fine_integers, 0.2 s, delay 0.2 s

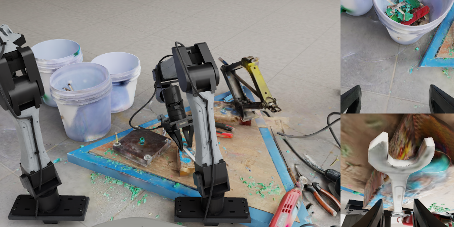R 228 -156 54, -45 -26 -86, 51 -86 -1, 32. L 261 359 292, 50 -24 -83, -42 -91 1, 73. Camera -747 -125 835, 83 1 -56, 2 -100 0
22817,-15578,5431,28001,7807,-7787,3209,26113,35935,29163,28153,-6191,8436,7329

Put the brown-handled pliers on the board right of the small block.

22476,-18966,9927,28472,7893,-6536,3246,26114,35929,29167,28138,-6206,8457,7408
